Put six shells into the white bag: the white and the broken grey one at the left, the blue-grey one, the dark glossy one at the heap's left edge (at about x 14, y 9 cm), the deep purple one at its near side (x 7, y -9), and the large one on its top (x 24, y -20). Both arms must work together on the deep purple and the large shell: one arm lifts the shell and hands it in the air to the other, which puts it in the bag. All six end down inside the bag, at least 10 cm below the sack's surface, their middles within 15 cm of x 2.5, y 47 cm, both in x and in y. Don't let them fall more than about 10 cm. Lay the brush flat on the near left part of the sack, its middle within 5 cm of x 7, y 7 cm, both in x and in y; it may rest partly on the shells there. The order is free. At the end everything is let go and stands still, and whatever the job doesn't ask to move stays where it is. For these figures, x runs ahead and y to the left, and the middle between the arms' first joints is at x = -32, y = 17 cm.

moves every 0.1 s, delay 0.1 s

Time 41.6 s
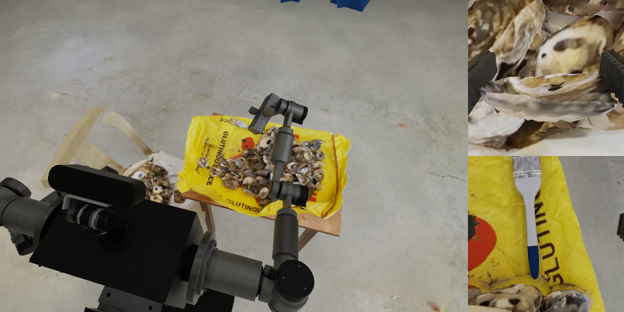C558 R521734445478584550550465579081e535691339 L380795379523596514550500413056e313731319

L499515498
L500508500
hold
hold
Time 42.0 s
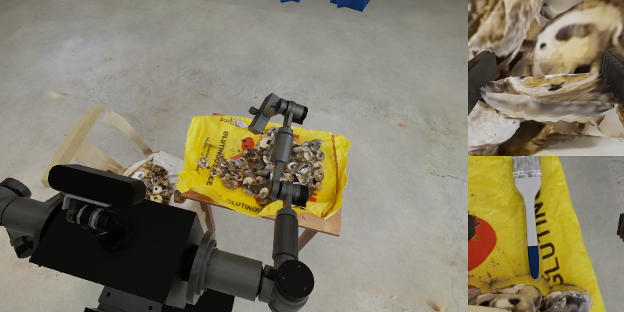C558 R521734445478584550550465579081e535691339 L379801378522597513550500414056e313732317

hold
hold
L500500500500500500518
L500499500500500500518
L500500500500500500514
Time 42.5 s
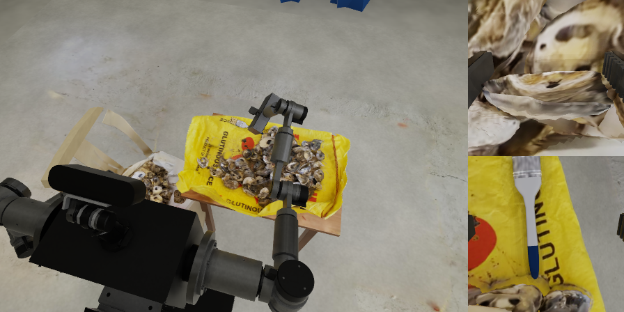C558 R521734445478584550550465579081e535691339 L379801378522597513550500414066e313732317

hold
hold
hold
hold
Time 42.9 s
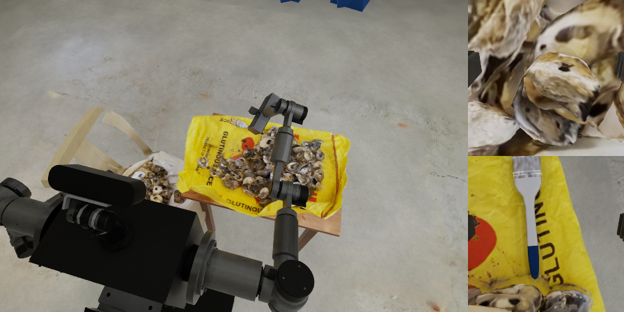C558 R521734445478584550550465579081e535691339 L379801378522597513550500414073e313732318

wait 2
L502494502500502500500
L504488504500504500500
L509474509500509500500
L512462512500514500500
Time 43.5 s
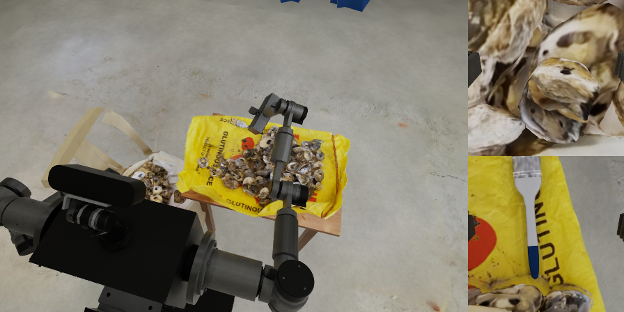C558 R521734445478584550550465579081e535691339 L380797379523597512546500411073e314731322

L516450518500518500500
L519443520500521500500
L521441521501522500500
L523441521501523500500
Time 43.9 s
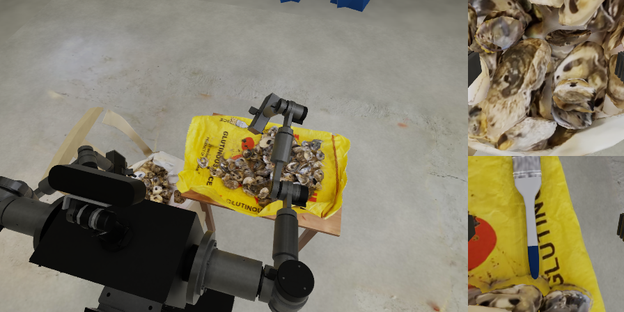C558 R521734445478584550550465579081e535691339 L387775386525597504518500402073e317726344

L530444521501524500500
L536448519501525500500
L544454517501526500500
L551460515501526500500
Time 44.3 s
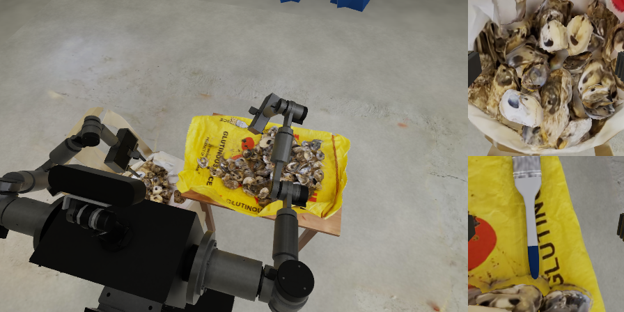C558 R521734445478584550550465579081e535691339 L401753394524597496481500402073e331714369

L558468513501525500500
L560477510500525500500
L563485507500524500500
L564490506500522500500
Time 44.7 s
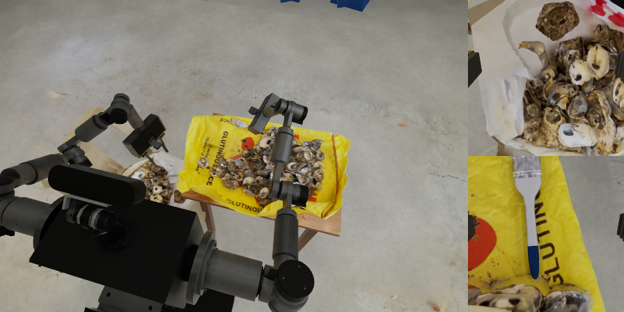C558 R521734445478584550550465579081e535691339 L426742399520597487444500417073e356699383

L564493505500522500500
L564496504500521500500
L557495503501518500500
L549494502501516500500
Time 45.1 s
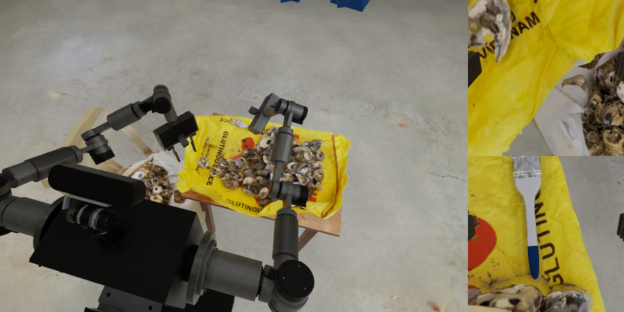C558 R521734445478584550550465579081e535691339 L453740400514597481420500440073e383683383

L534495501500511500500
L521496500500506500500
L510498500e515489490
L503498500e502503498
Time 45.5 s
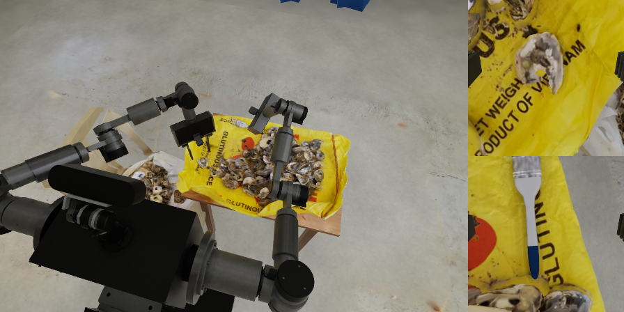C558 R521734445478584550550465579081e535691339 L466738401511597480412500453073e401667377

hold
Le497503502
Le497503502
R500507502501500500460 L500505500500500499492
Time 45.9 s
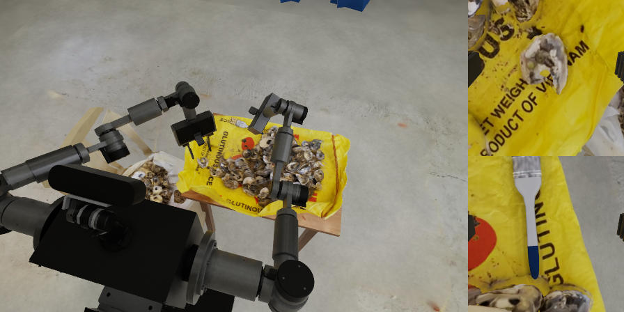C558 R521734445478584550550465579081e535692339 L466738401511597480412500452073e402667376

R500513503501499500460 L500511501500500499492e499508500
R501527504500498500460 L499524503
R502539507501498500471 L499533504500501500500
R501538507501498500484 L499530503
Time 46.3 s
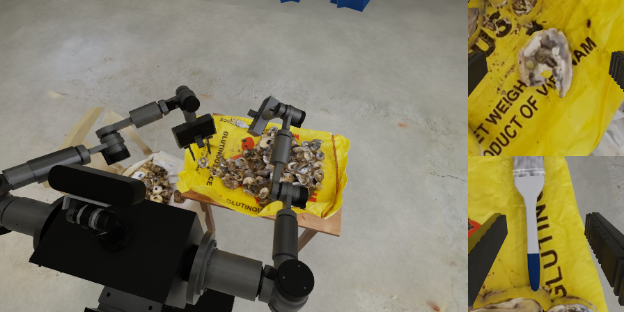C558 R520742447477583551547463580039e535692338 L465746402512597480412501453067e402669375

R501533506500499499494 L499524503
R501523504 L500518502
R502514504 L500514501
R501512502 L500511501
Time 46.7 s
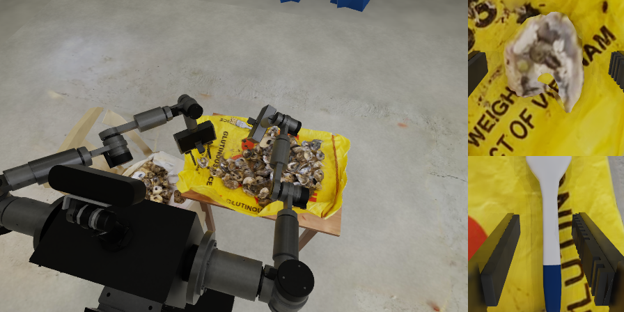C558 R521756449477583551546463581029e536692339 L465756403512597480412501453067e405669373

R501510502 L500509501
R501505501 L500505501
hold
hold
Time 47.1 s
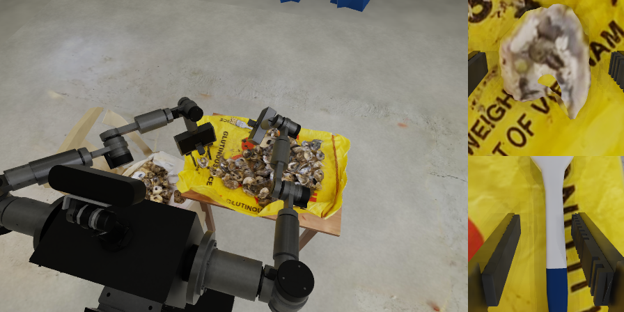C558 R521759449477583551546463581029e536691339 L465759403512597480412502453067e405670372

hold
hold
hold
hold
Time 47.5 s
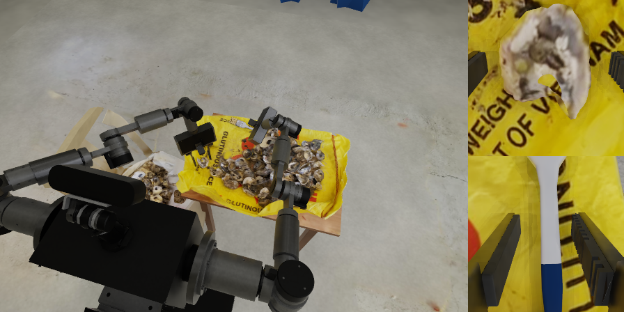C558 R522758450477583551546463581029e536691339 L465759403512597480412502453067e405670372

hold
hold
hold
hold
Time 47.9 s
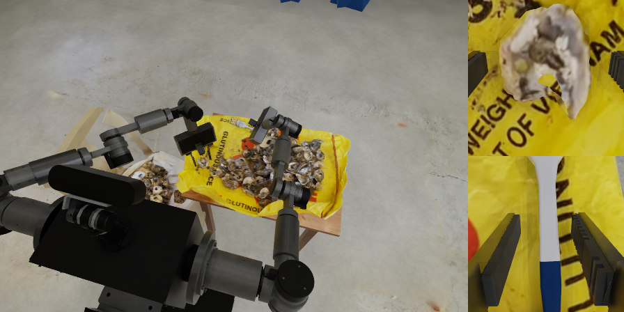C558 R522759450477583551546463581029e536691339 L465759403512597480412502453067e405670372

hold
hold
hold
R500502501500499500471 L501501500500500500460
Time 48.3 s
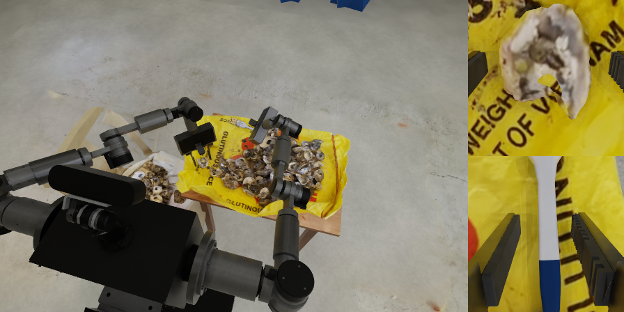C558 R522759450477583551546463580029e536690339 L465759403512597480412502453067e405670372

R500504501500499500471 L501502501500500500460
R500503501500500501482 L500502500500500500460
R500502501500500501488 L500502500500500500460
R501501501500500500488 L501501500500500500460
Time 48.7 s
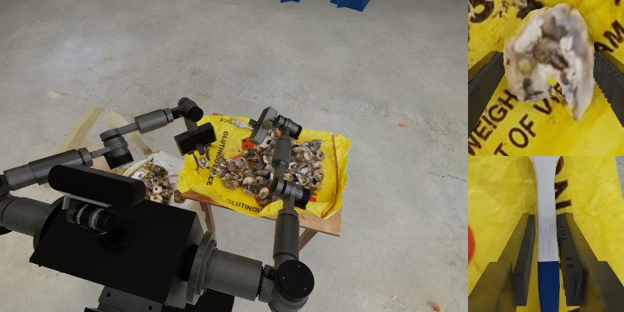C558 R522759450476582552546462581012e536690339 L465759404513597481412502453048e405670372

R500500500499500500488 L501501500500500500460
R499494499 L500494500
R500487498 L500487499
R498479496 L501479498
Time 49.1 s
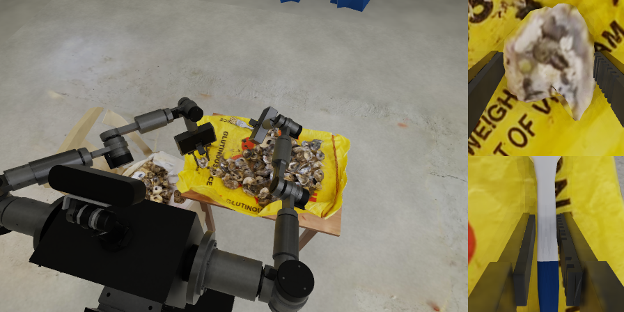C558 R522758450476582551546463581012e536690339 L465758403512597480412502453048e405670372

R498474495 L502473498
R497478495 L502475498e484519510
R498481496 L500480498e485521510
R499491498 L497493499
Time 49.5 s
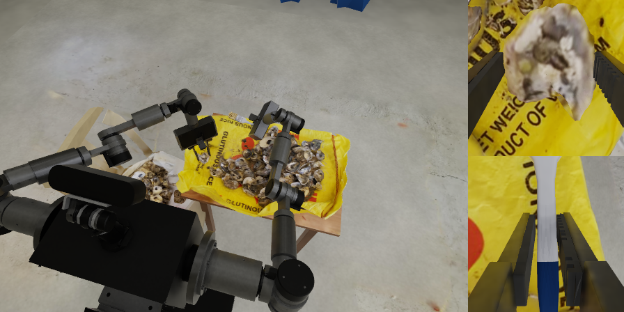C558 R521747448476582551546463581012e533692339 L466747402513597480412502453048e402671374

L499498501
hold
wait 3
L496500501499498500490
L491500501499496499490
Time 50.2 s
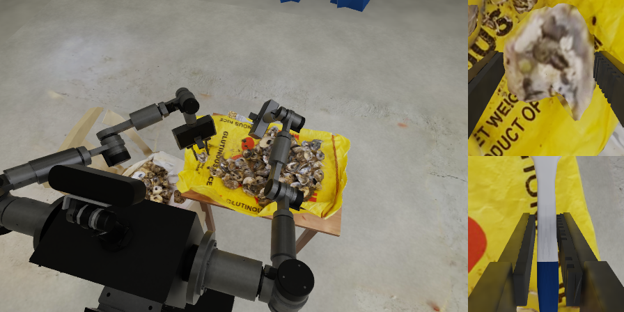C558 R521746448476582551546463581012e532692338 L465746403513597480412502453048e399674376

R499497494 L481500503499492498490
R497494489499501500490 L471502504498489498490
R492490476498502501490 L459502506497485497490
R489485465497502502490 L452500507496481496490
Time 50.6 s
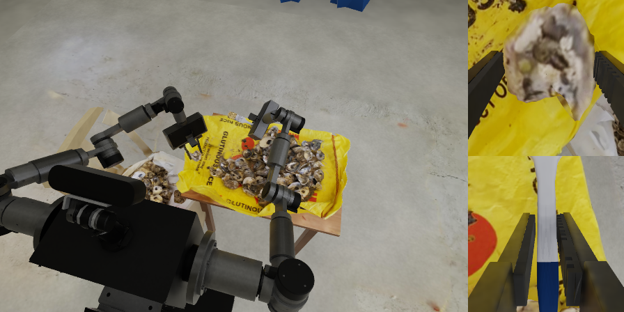C558 R521744444476583551547464580012e529696336 L456745404519596481420504441048e387686380

R485488453496502502490 L447502508495479496490
R481492443495502503490 L446501508496479496490e453538492
R478498440494502503490 L446501507496479496490e455535487
R478501440494502503490 L447502507496479495490
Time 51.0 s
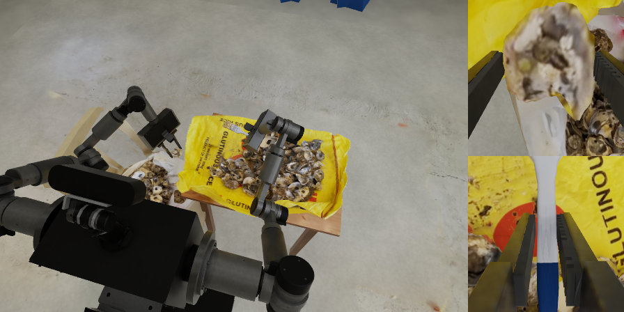C558 R514739423475585547551471581012e520708328 L434744407532593483443504418048e365704379

R478502440495502503490 L447509507495477495490
R479502441495503503490 L449515506495475495490
R479503440495503503490 L453527505496476499490
R478502440495502502490 L459536504498478503490
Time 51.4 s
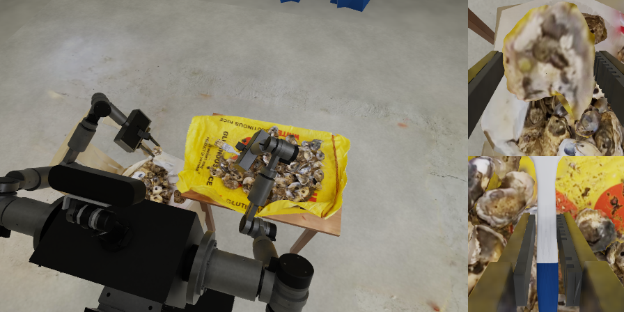C558 R505739397473587541555479581012e511718316 L412749411543590490476501403048e347716370

R478502440495502502490 L469544502499481506490
R478502440495503503490 L476550500499483508490
R484518453496502503490 L484552499499485508490
R488534467497501502490 L488553499499486507490
